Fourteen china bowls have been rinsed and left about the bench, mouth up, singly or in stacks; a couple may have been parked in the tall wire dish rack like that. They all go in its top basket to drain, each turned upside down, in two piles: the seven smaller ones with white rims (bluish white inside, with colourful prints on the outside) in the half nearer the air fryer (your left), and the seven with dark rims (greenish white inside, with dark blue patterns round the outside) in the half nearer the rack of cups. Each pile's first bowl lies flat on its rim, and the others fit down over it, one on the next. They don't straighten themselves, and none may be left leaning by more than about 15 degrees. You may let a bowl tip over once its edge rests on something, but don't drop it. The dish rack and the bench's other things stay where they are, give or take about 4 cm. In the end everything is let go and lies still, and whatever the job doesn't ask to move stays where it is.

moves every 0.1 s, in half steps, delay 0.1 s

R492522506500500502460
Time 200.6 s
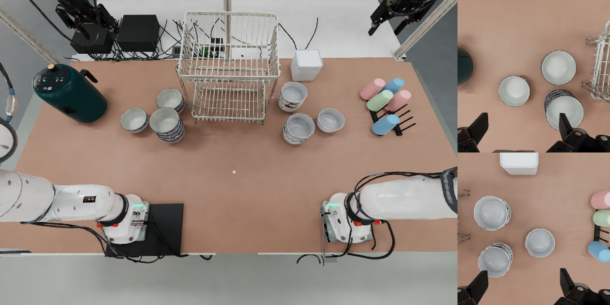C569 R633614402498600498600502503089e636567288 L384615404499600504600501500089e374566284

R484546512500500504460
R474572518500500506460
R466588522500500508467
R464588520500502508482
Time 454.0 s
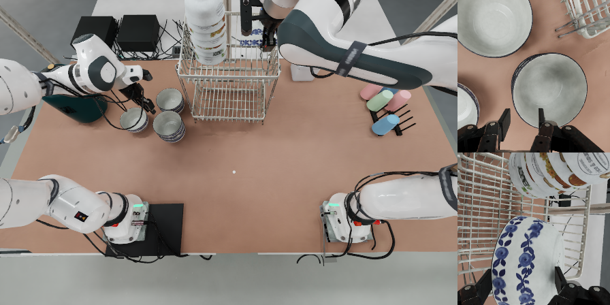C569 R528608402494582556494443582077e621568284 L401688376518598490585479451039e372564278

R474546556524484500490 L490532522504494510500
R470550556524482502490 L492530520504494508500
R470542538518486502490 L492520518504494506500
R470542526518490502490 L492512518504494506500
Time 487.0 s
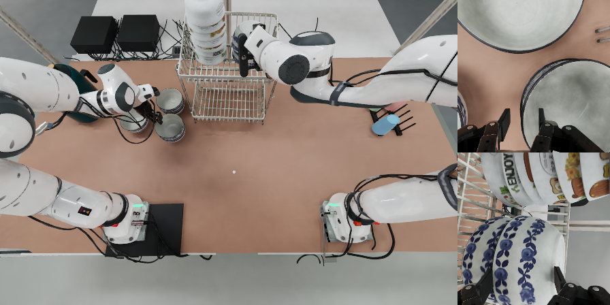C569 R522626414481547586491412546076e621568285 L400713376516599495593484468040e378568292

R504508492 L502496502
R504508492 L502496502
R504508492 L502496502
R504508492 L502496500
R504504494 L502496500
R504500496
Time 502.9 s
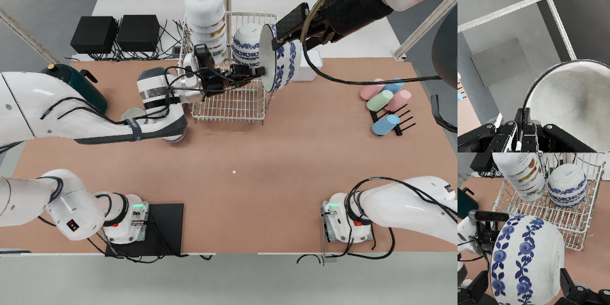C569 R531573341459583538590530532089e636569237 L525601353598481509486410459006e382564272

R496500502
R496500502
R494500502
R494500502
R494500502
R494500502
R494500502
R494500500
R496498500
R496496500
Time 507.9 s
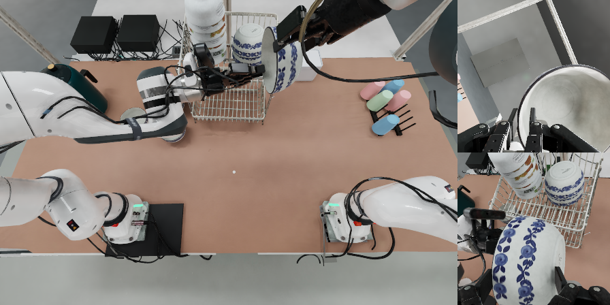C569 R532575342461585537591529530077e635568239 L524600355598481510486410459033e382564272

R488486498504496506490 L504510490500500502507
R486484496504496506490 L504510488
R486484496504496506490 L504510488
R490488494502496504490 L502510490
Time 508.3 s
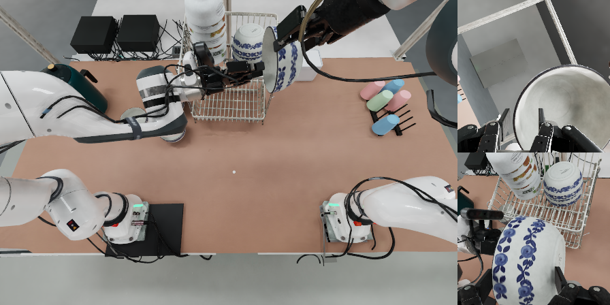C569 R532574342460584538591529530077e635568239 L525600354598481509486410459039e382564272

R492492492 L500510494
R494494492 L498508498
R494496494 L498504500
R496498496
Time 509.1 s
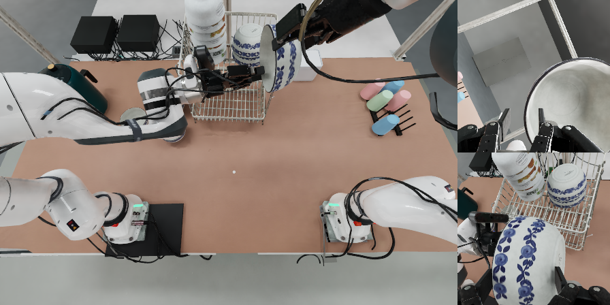C569 R531573342459583538590530531077e636568238 L524603353598483510488409459039e381564271

R546506496494490490490 L406512494500500502500
R554510490492486486490 L394518492500502506500
R550510488492486484490 L404520488500504508500
R550510488490482482490 L406526488496506512500
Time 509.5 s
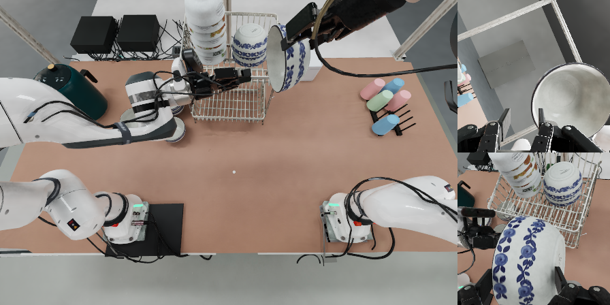C569 R537574342461585535590527535077e636568239 L514606355598485512491409458039e377563268

R550510488490480478490 L410534488492506516500
R552512490488478474490 L410542492490506520500
R536508498492484480490 L432530494492506516500
R532510508492484478490 L432534498492504520500
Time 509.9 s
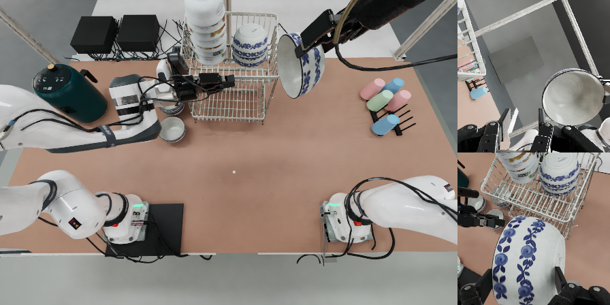C569 R545575338466590527588521543077e637568240 L500613355599494512500409460039e371563262

R530512516494482474490 L432540500490504524500
R536516518492478470490 L424550504490502528500
R528512520494484476490 L436536504490502522500
R526512522494482474490 L434538504490502522500
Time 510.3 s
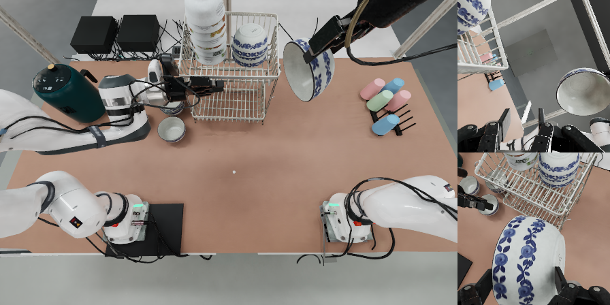C569 R549576338473594522585513550077e637567243 L492621356599506512511408462039e368563259

R526512524496482472490 L430544502490502524500
R530512524496478468490 L422554506488500528500
R522510522496484474490 L436538502490500522500
R518510526498484474490 L434538502490500524500
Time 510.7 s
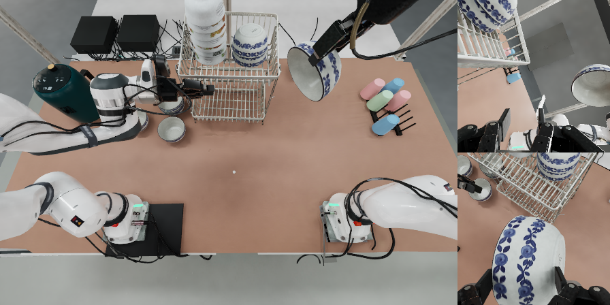C569 R553578339480596519582506557077e636566247 L484628358598517512521409464039e366564257

R518510528500482472490 L432542502490500526500
R520512528500478468490 L422552504488500530500
R516510524500484474490 L436538504490500522500
R512510528500484474490 L434540504490498522500
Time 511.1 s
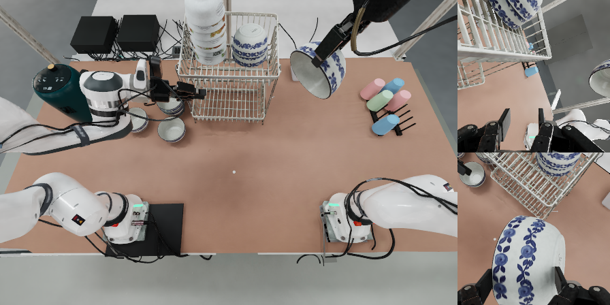C569 R555579340488598517576498565077e634565251 L475635360595530511532412466039e366564255

R512510534502482472490 L432544504490498526500
R514512536504478468490 L422554504488498530500
R510510532502484474490 L436538502490498522500
R506510534504482474490 L434540504490498522500
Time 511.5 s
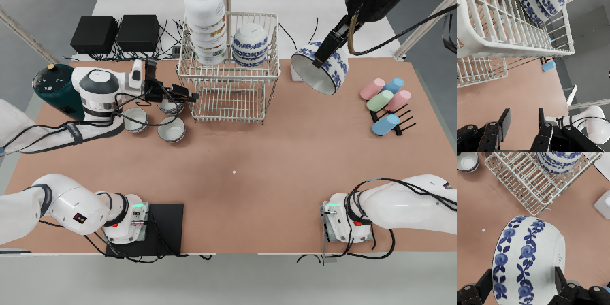C569 R557581343498598518568488572077e632564256 L465644362589544511545416469039e366564254

R506510536504482474490 L430546502488498526500
R508510540508478472490 L422554504488498530500
R506508534506484476490 L436540504490498524500
R504510538508482478490 L434542506490498524500
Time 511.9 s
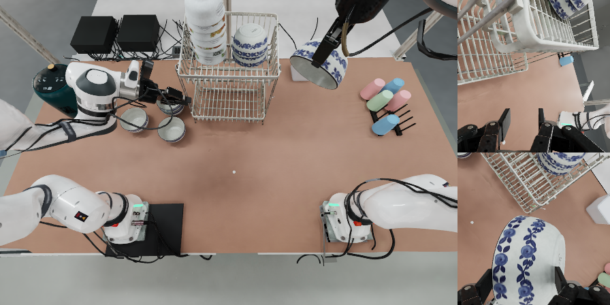C569 R557583347505598521559480578077e630564259 L456651363583554510555422471039e366564254

R502510542510480478490 L432550506488498528500
R500510550514478476490 L422560510488496532500
R498510544512482480490 L438548508488496524500
R492514548514482482490 L436552510488496526500
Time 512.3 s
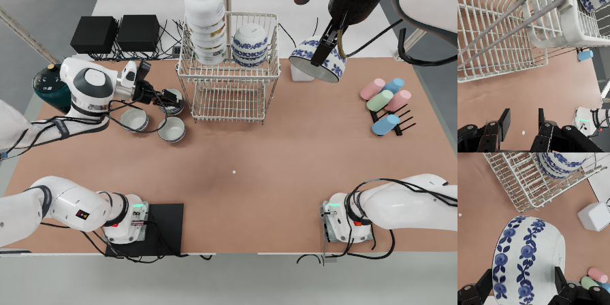C569 R557584351510596526550472582077e629564260 L447657364576564509564428473039e367564254

R490518552518480484490 L434560512488496528500
R490520560522476482490 L424570516486496534500
R496518548518482484490 L440558514488496526500
R496520548520482484490 L438560516488496528500
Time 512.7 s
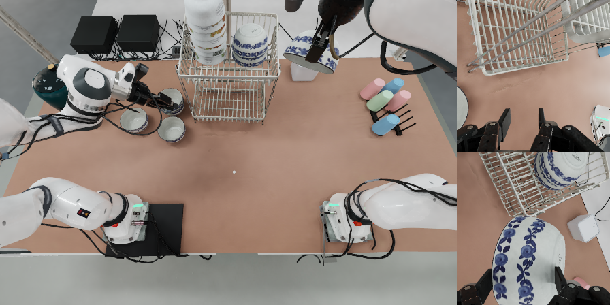C569 R554585356511594533541465584077e629564261 L438664365569572508572435475039e368564255

R494518550522480484490 L436564518488496530500
R490518558526476484490 L426570520488496534500
R498516544520482486490 L442556518488496528500
R496518546522482486490 L440556520488496528500
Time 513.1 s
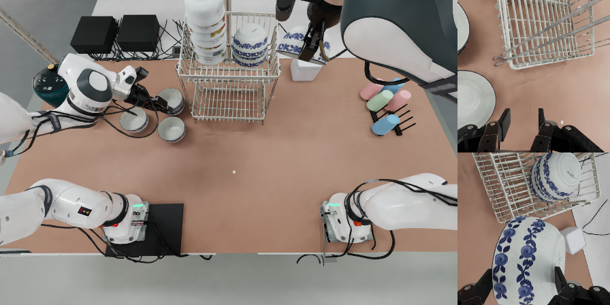C569 R550588364510590543530456585077e629564261 L428673367557582506580445477039e370563258

R494516550524480486490 L434558522488496530500
R490516558528478486490 L426564526488494534500
R496514544524482486490 L440552524490494526500
R494514548524482488490 L440556524490494526500
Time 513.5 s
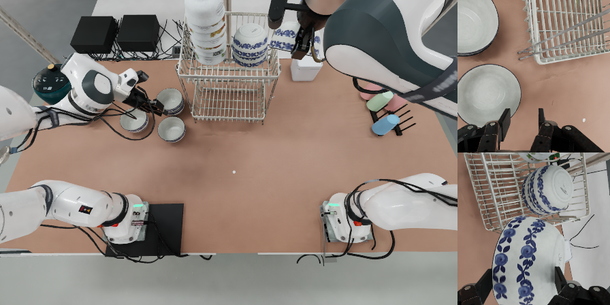C569 R547590371507586551521448583077e629564261 L420680368548588505586454479039e371563261

R488512554526480488490 L434560524488496530500
R482512564528478488490 L424566524488496534500
R490512550522482490490 L440552524490494526500
R484516558524482490490 L444556524490494526500
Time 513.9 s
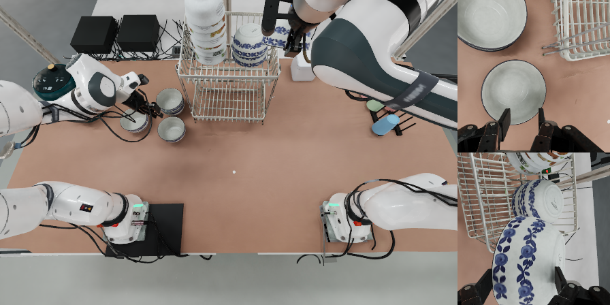C569 R542592378503580560512440579077e629564261 L411687370536593503592465481039e373563266

R476516568526478490490 L442564524490494526500
R468518578528476490490 L438570522490494528500
R458524584528476492490 L446572522490496524500
R452526590528476494490 L456572520490496520500
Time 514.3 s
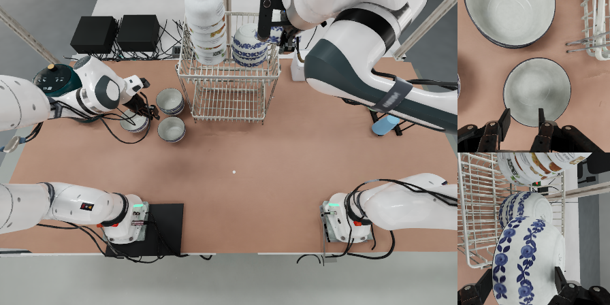C569 R537594387496571570503430571077e628564262 L403696371524597501596476482039e374564274

R448528594528476494490 L464570518492496518500
R462522572520482494490 L474552516494496514500
R462528570522486496490 L482546514494496510500
R462528570524486498490 L488540512494496508500
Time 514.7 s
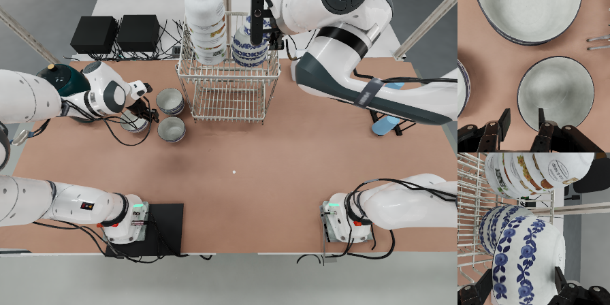C569 R530597397489564576496423564077e627564267 L400704372519598499597481482039e375565280

R460530570526486500490 L490538510496496506500
R464540562524490502490 L490530510496496506500
R472544552522492502490 L490522508496496506500
R476542540520496502490 L492514508496496504500
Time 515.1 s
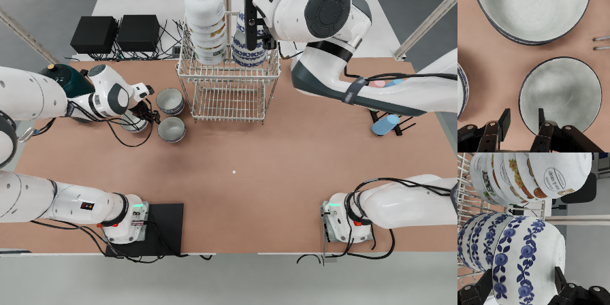C569 R525600405483554582491416554077e625565272 L399708373518598499597482483039e376565284

R482536530518496502490 L492510508496496504500
R486526522514498502490 L492508508496496504500
R490520516512498502490 L492508508496496504500
R492518512510500502490 L492508508496496504500
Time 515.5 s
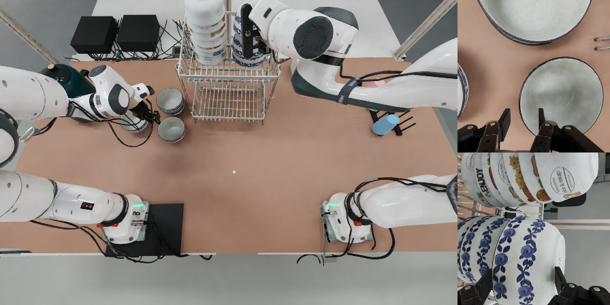C569 R523605410481548586491412547077e623566276 L399708373518598499597482483039e376566284

R494520512512500502490 L494508504
R494522510512500502490 L496506502
R494526512510500502490
R494522510508500502490
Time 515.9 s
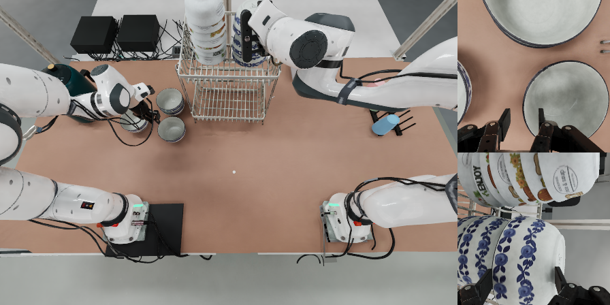C569 R523607410481544588492410543077e623566277 L398709374516599498597483485039e376566286

R494516508506500502490 L500496496
R494510506 L500494496
R494506506 L500496496
R494504506 L500496496
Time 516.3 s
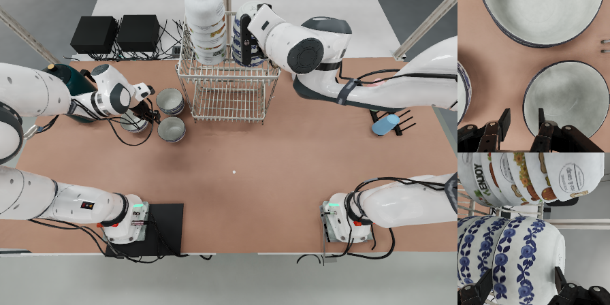C569 R523609411481543588492410542077e623566278 L398710374516599497597483485039e376566287

R494504506 L500496496
R494504506 L500496496
R496504504 L500496496
R498502504 L500496498
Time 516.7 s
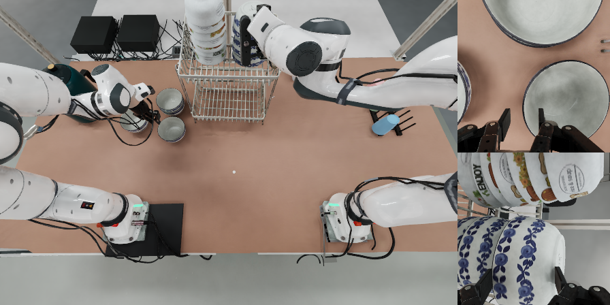C569 R522610411481542589493409541077e623566278 L398710374516599497597483485039e376566287

L500496498
R498496502 L500496498
R498496500 L500496498
R498496500 L500496498
R498496500 L500496496
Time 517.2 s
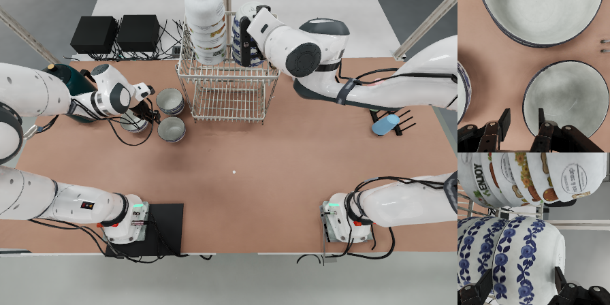C569 R522610412481541589493409541077e623566279 L398709374516599497597483485039e376566287

R500496502 L500498496
R500496502
L498502496
L498502496
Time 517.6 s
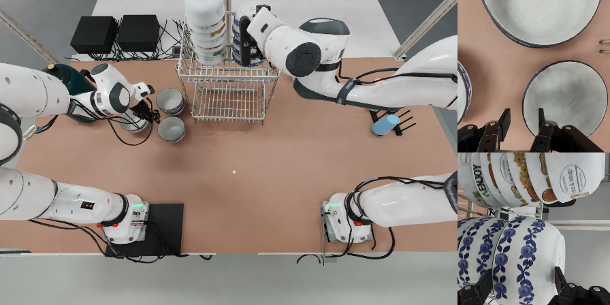C569 R522610412481541589493409541077e623566279 L398709374517599497597483485039e376566286

hold
hold
hold
hold
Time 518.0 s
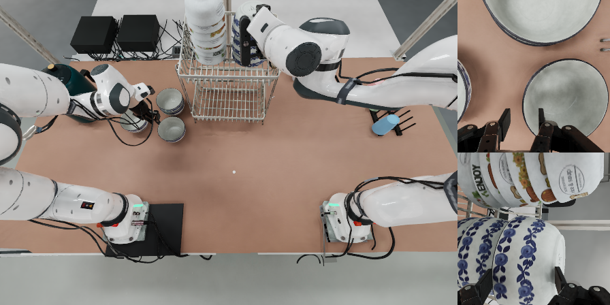C569 R522610412481541589493409541077e623566279 L398709373516599497597483485039e376566286

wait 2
R500506500502500500490 L502512502
R502514500506500500490 L502524502
R502522498508500502490 L504540502
R504530496508500502490 L506552504
R504538492 L508560506
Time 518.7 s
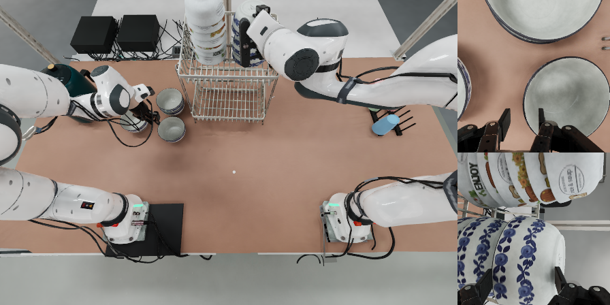C569 R522610413480537591493407537077e622566279 L398710372516599497598484485039e376566287

R504540488504500502490 L512564510
R504530488 L512552512
R504528488 L512544514
R504526486 L512536514
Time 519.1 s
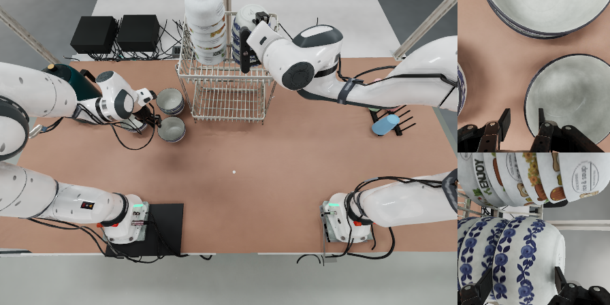C569 R522615413480535592494406534077e622566281 L398717372515599497598485485039e377567290

R504526486 L512530516
R504526486 L514524516
R504528486 L512522516
R504524486 L512520516
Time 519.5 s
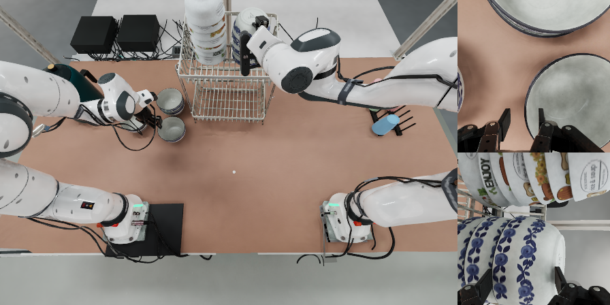C569 R522617413480535592494406534077e622567281 L398718371514599497598485485039e377568292

R504522486 L512520516
R504520486 L512520516
R504516488 L510518514
R504512488 L508514512
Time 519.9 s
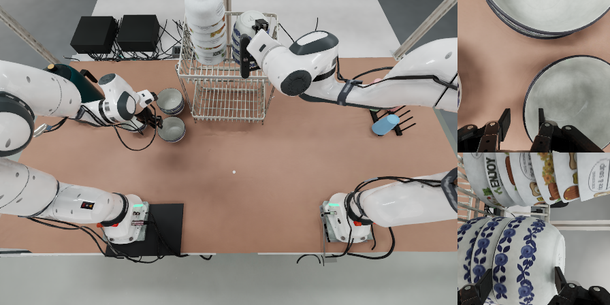C569 R522619412480535592494406534077e622567281 L398719372516599497598484486039e377568293

R504510488 L506508510
R504508488 L504502506
R504508488 L502496502
R504508488 L502494498
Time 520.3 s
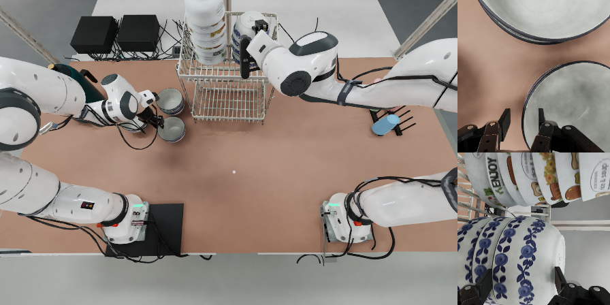C569 R522620412480535591494406534077e622567281 L399721374516599497597483485039e378570296

R504506490 L500494496
R506502492 L500494494
R506498494 L500494494
R506496494 L500494494
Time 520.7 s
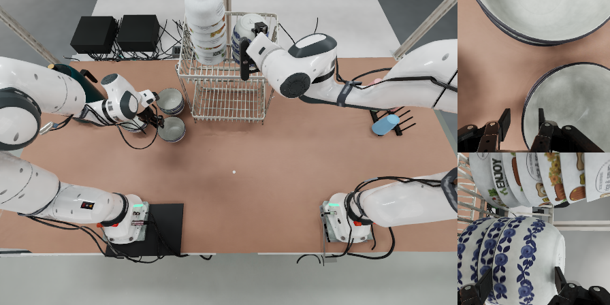C569 R522621412480535591494407535077e622567281 L399721374516599497597483485039e378570296

R506496494 L500494494
R506496494 L500494496
R506496494 L498494496
R504496494 L498494496
R502498496 L498496494
L498498494
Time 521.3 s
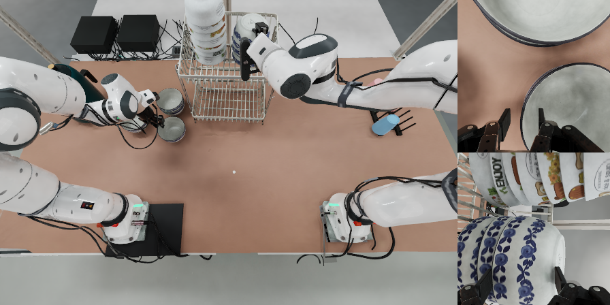C569 R523621411480535592494406535077e622567281 L400720374517599497597483485039e378570296

L498500494
L498500494
hold
hold
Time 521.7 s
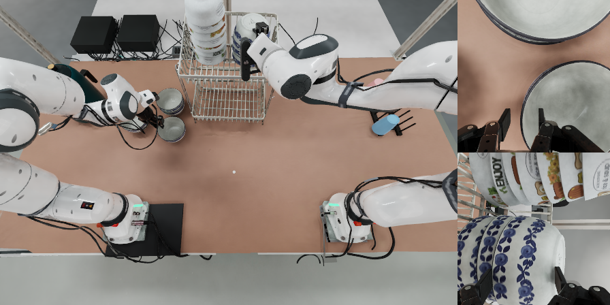C569 R523621411480535592494406534077e622566280 L399720373516599497597483485039e378569295

hold
hold
hold
R498500500500500500514 L500500502500500500460
R498500500500500500512 L500500502500500500460
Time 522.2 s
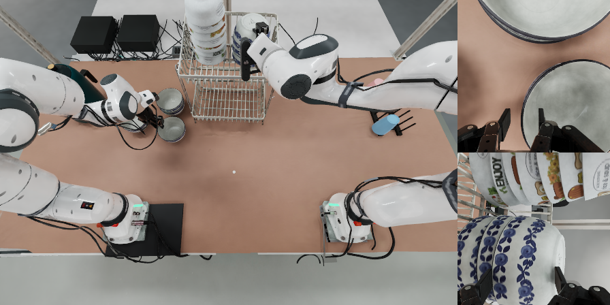C569 R523621411480535592494406534077e622566280 L399720373516599497597483485038e378569295

R498500502500500500512 L500500502500500500462
R498502502500500500509 L500500502500500500479
L500500502500500500495
R500506504 L500500502500500500495
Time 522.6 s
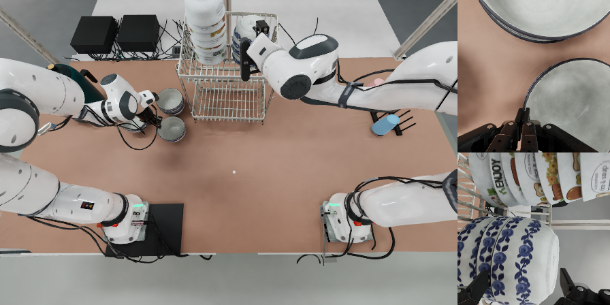C569 R523620410480534592494406534089e622566280 L399720373516599497597483485005e378569295

R500506504 L500500502500500500495
R500506504
R500506504
R500506504
R500506504
R500506500 L500488502
R502506496496500498500 L500478502
R502506492492498498500 L502454502
R504506486490498498500 L504430502
R504500480486498496500 L516408498502500496495
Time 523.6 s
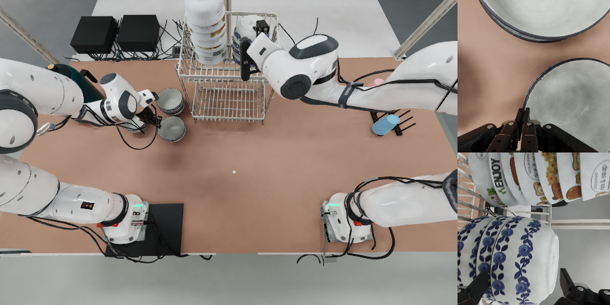C569 R523620410480535592494406534089e622566280 L399718373517598497597483485005e378569293

R506492474486498496500 L526396494504500492495
R506486474488498494500 L526410492504498492495
R508470470492498496500 L540418484504498488495
R510460464494498496500 L552426476504498482495
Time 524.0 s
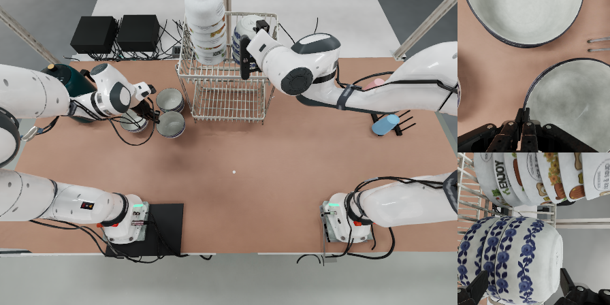C569 R523620409481540590494408540089e622566279 L403706373521598498596479483005e376566284

R510452460494496496500 L562430472504498480495
R514436448494500500500 L580418464506502472495
R516424438494502504500 L596406460508502466495
R518428434490506508500 L594408460510502466495
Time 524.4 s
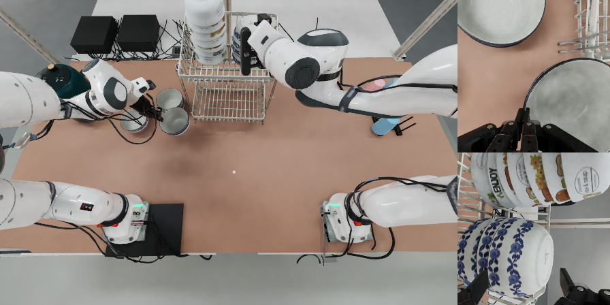C569 R523612405481542589496409542089e624565273 L415694369535594499593466484005e375564273

R522438434488510510500 L586414462510502470495
R522452438486512512500 L574422466510502472495
R520470452488508508500 L550444474508502480495
R518478456484508510500 L548446478506502480495
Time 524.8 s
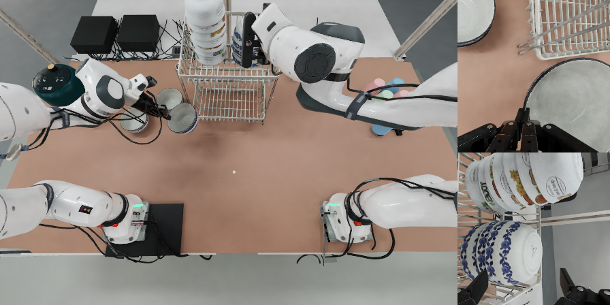C569 R524602397483545588506411546089e626564266 L428683364548587503586453482005e373563263

R518482456482510512500 L552444478506502478495
R518478450478512516500 L564436478508500474495
R514478456484510512500 L550446482506500480495
R512472454484510512500 L550444480506500480495
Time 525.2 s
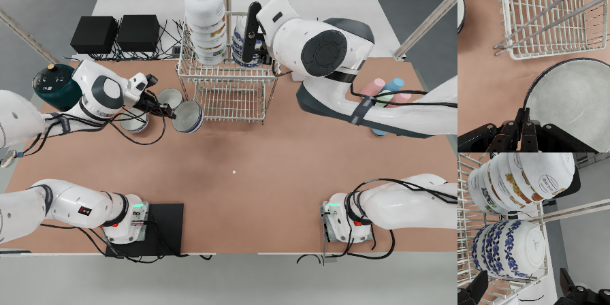C569 R525600392484550585517416552089e628564262 L437676361558582504580444480005e371563258

R510470454482510514500 L552440478506500478495
R508468450478512518500 L562432478508500474495
R506470460482508514500 L548444482508500480495
R504468458482508514500 L550442480508500480495
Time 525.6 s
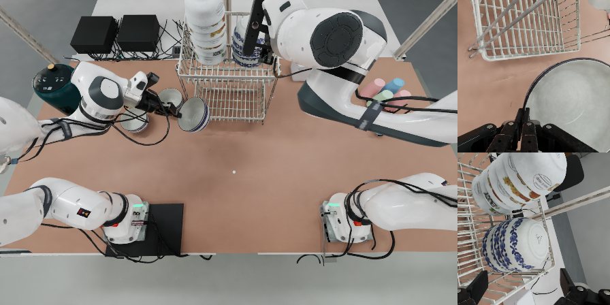C569 R527596386486555582527423557089e630564259 L446668358566575505574436478005e369564254

R504470456480510516500 L552440480508500478495
R504468452478512520500 L560434480508500474495
R502472458482510516500 L548446484506500480495
R502470456482510518500 L550444486506500478495
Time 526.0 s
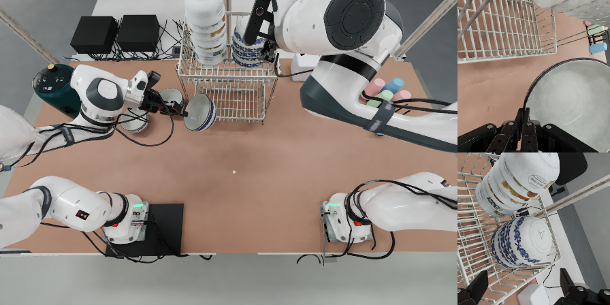C569 R527593382487560579536429560089e631564257 L454661355573568507567430476005e367564251

R502472454480512520500 L554440488506498478495
R502470448476514524500 L562432488508498474495
R502474456480510520500 L550444492506498480495
R500470454480510520500 L554440498508498480495
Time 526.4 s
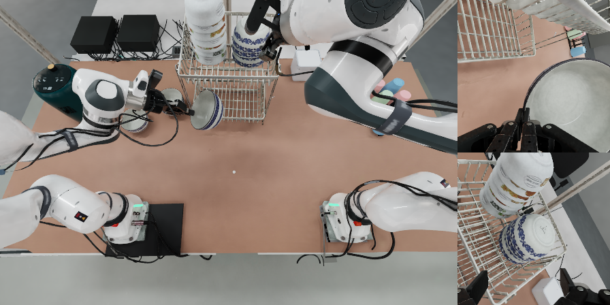C569 R528589377487565575546437563089e632564256 L463654352581559507558423475005e366565249

R500472452480512522500 L558436504508498478495
R500470446478514524500 L570430508510498474495
R498474454482508518500 L556442510508498480495
R498472452480508520500 L560442512508498480495
